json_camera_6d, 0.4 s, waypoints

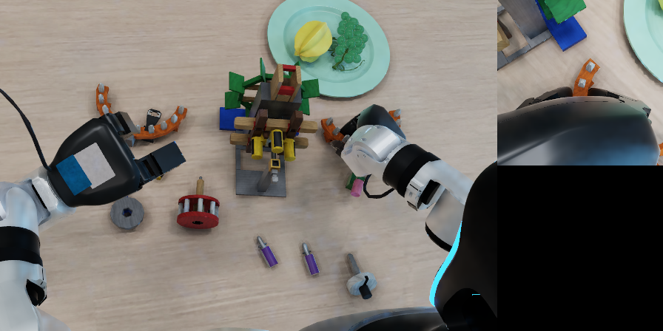R 160 -44 841, -57 8 82, 53 -73 44, 17, tips -33 74 132, -33 96 125, -59 42 53. L -114 -4 588, 42 -1 91, 88 -23 -41, 27, tips 25 66 118, 26 101 121, 54 44 49. Camera 728, 19 -41 -89
{"right": {"position": [0.160, -0.044, 0.841], "rotation": [-0.632, -0.680, -0.372, 0.527, -0.728, 0.438], "gripper": 0.017, "thumb": [-0.033, 0.074, 0.132], "index": [-0.033, 0.096, 0.125], "middle": [-0.059, 0.042, 0.053]}, "left": {"position": [-0.114, -0.004, 0.588], "rotation": [-0.209, -0.974, 0.091, 0.883, -0.227, -0.410], "gripper": 0.027, "thumb": [0.025, 0.066, 0.118], "index": [0.026, 0.101, 0.121], "middle": [0.054, 0.044, 0.049]}}

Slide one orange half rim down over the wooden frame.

{"right": {"position": [0.197, -0.072, 0.762], "rotation": [-0.748, -0.304, -0.590, 0.255, -0.952, 0.168], "gripper": 0.000, "thumb": [-0.033, 0.074, 0.132], "index": [-0.033, 0.096, 0.125], "middle": [-0.059, 0.042, 0.053]}, "left": {"position": [-0.114, -0.005, 0.589], "rotation": [-0.208, -0.974, 0.090, 0.883, -0.226, -0.410], "gripper": 0.032, "thumb": [0.025, 0.067, 0.118], "index": [0.026, 0.100, 0.120], "middle": [0.054, 0.044, 0.049]}}
